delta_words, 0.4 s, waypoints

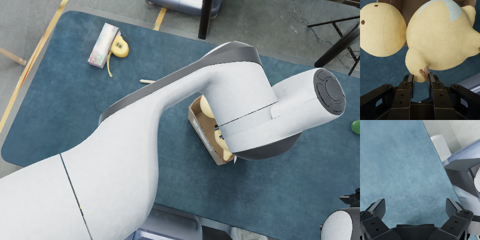R 390 638 -80, 2 100 -5, -68 -2 -73, 85. L 116 623 130, -28 96 3, 55 19 -82, 18. Camera 943, 0 97 25, 100 0 0

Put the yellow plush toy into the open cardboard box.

R tipaway 0 L right 16 up 9 away 18 tipaway 1 ccw 5 tipleft 3 close 18
